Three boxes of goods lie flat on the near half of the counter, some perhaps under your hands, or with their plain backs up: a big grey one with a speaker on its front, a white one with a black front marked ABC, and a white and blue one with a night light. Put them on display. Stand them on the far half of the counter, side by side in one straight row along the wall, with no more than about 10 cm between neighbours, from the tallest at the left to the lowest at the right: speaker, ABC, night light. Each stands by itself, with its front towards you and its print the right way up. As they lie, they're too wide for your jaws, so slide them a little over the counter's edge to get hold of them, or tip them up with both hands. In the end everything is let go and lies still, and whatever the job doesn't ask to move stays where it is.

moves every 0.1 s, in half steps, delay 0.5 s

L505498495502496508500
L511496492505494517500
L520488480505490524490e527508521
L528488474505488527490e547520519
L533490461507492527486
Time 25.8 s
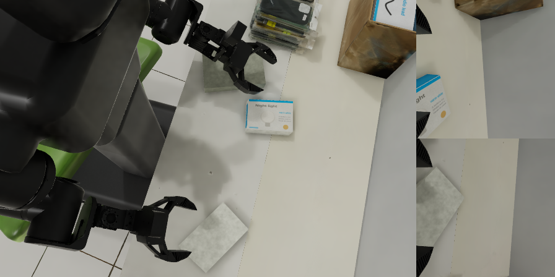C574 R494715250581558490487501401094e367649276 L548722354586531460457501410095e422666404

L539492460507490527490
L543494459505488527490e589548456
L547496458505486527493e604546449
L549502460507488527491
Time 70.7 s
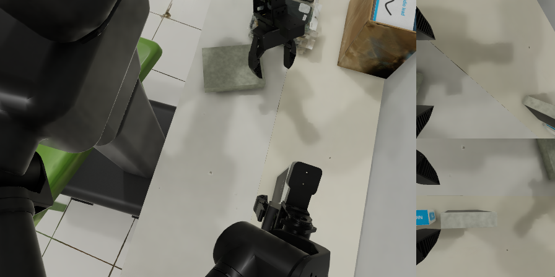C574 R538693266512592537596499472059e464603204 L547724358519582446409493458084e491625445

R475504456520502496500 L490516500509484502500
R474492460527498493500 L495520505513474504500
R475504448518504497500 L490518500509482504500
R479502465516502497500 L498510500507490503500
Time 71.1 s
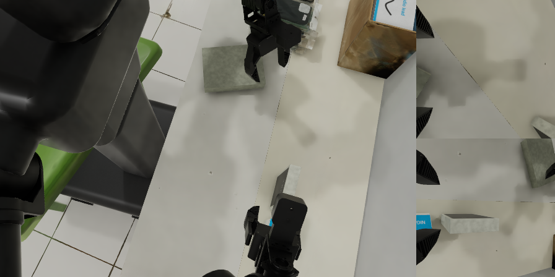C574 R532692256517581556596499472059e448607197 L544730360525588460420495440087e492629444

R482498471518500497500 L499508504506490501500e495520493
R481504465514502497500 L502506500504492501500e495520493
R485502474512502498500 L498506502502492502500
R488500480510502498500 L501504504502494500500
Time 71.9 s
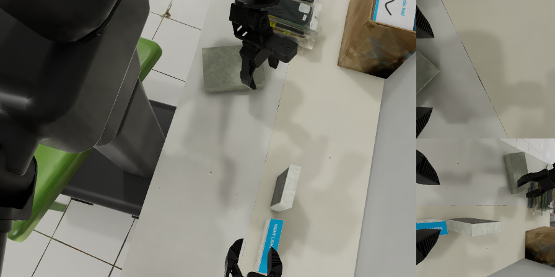C574 R524691243522565573596499472059e435611195 L542734360528592474432500427087e492637440

R491500485508500498500
R493502487
R497500494
hold
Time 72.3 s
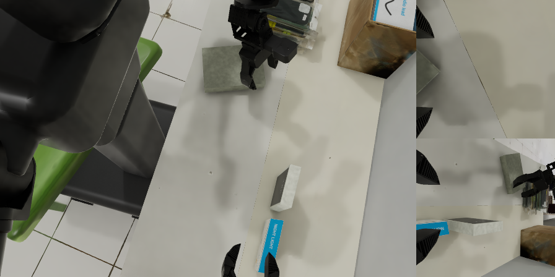C574 R523691241523561576596499471059e434612195 L541735360528592475433500425087e492637440

hold
hold
L502512498
L502524498
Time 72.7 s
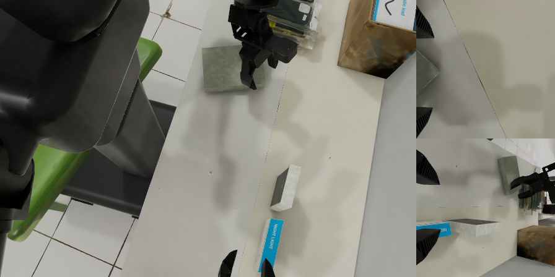C574 R521691238524558578596499471059e434613195 L542735360528592475433500425087e492638440

L499544496
L499558496
L487546505
L476528513
L456512523
L436504527
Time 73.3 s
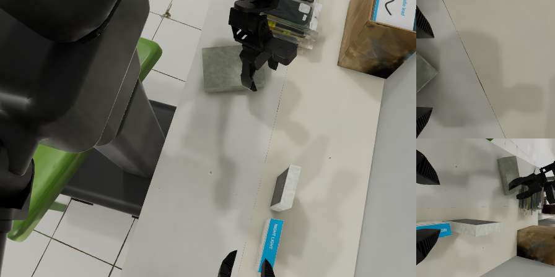C574 R521691238524558578596499471059e434613195 L542738360529592475434501425087e492639439

L445504521
L445502519
L437500523
L445502521
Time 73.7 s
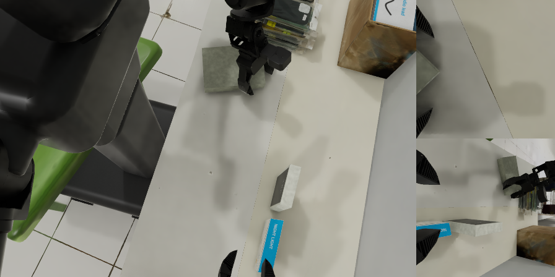C574 R521691238524558578596499471059e434613195 L539746362530592474434500425087e490642438

L449504518
L451500518
L454496517
L469488510
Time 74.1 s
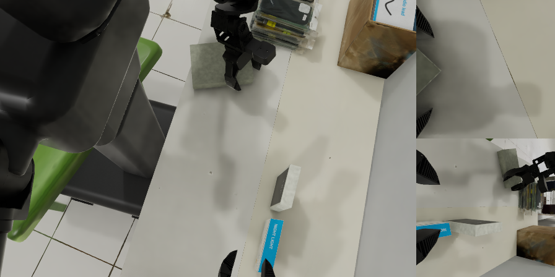C574 R521691238524558578596499471059e434613195 L528745366530592475434501425088e487637443

L486460503
L492438500502502500500
L482434503506506487500
L467440510510510478500
